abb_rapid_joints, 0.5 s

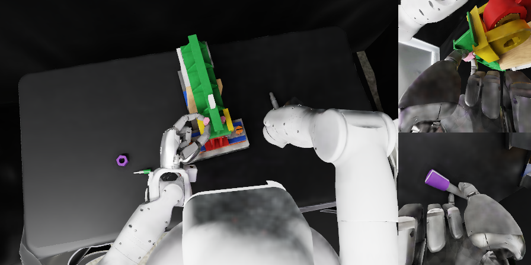R joints 99 -7 -80 74 28 -41 -21, 474 -266 13, 9 15 -98, -29 95 12, 27, tips -44 -78 196, -40 -113 195, -23 -78 94, -2 -80 88, 17 -86 79. L joints 10 -27 48 101 -85 -38 8, 418 2 238, 44 -90 -2, 89 44 -6, 13, tips -48 85 187, -48 108 189, -27 82 91, -7 83 86, 12 89 76. Camera 188 52 1101, 23 -3 -97, -13 -99 0
T_ROB_R: MoveAbsJ [99.4,-7.3,-79.6,74.0,27.7,-41.4,-21.0], vmax, fine, tool0;
T_ROB_R: g_MoveTo 27.1;
T_ROB_R: Set_thumb [-43.9,-77.7,195.8];
T_ROB_R: Set_index [-40.2,-112.5,195.4];
T_ROB_R: Set_middle [-22.5,-78.5,94.1];
T_ROB_R: Set_ring [-2.3,-80.0,88.3];
T_ROB_R: Set_little [16.7,-85.6,78.7];
T_ROB_L: MoveAbsJ [10.3,-27.1,47.6,100.5,-85.4,-37.7,7.8], vmax, fine, tool0;
T_ROB_L: g_MoveTo 13.3;
T_ROB_L: Set_thumb [-48.0,85.0,187.1];
T_ROB_L: Set_index [-48.2,108.2,188.7];
T_ROB_L: Set_middle [-27.3,81.8,90.8];
T_ROB_L: Set_ring [-7.3,83.2,86.1];
T_ROB_L: Set_little [12.1,88.6,76.0];

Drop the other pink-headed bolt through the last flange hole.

T_ROB_R: g_MoveTo 29.8;
T_ROB_R: Set_thumb [-43.7,-78.1,195.7];
T_ROB_R: Set_index [-40.0,-112.0,195.2];
T_ROB_R: Set_middle [-22.5,-78.4,94.2];
T_ROB_R: Set_ring [-2.3,-79.9,88.4];
T_ROB_L: MoveAbsJ [10.2,-26.5,47.3,99.9,-85.8,-37.9,8.3], vmax, fine, tool0;
T_ROB_L: g_MoveTo 3.7;
T_ROB_L: Set_thumb [-48.2,84.6,187.3];
T_ROB_L: Set_index [-48.1,107.9,188.6];
